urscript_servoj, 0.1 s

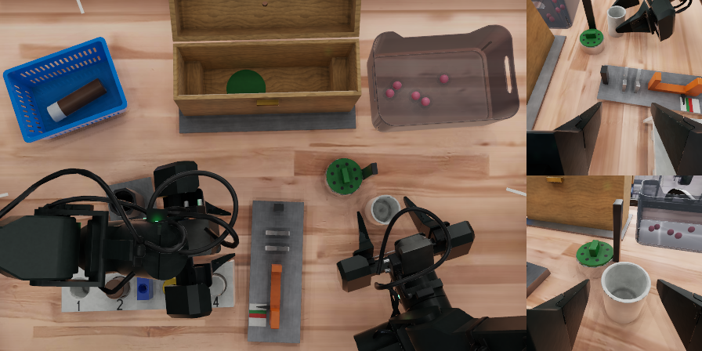R joints 25 113 49 -40 63 107, 34 -171 36, 86 27 -44, 30 -95 0, 66. L joints -2 89 49 -6 -6 -6, 4 55 99, 8 -68 -73, -99 -11 -1, 49. Camera 2 1 858, 11 0 -99, 0 -100 0
servoj([0.4353, 1.9773, 0.8606, -0.6918, 1.0960, 1.8630]) # right
rq_move(45) # right
servoj([-0.0328, 1.5608, 0.8502, -0.0983, -0.0970, -0.0992]) # left
rq_move(100) # left

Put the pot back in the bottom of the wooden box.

rq_move(44) # right
servoj([-0.0972, 1.4348, 0.7674, -0.1529, -0.1212, -0.1413]) # left
rq_move(97) # left
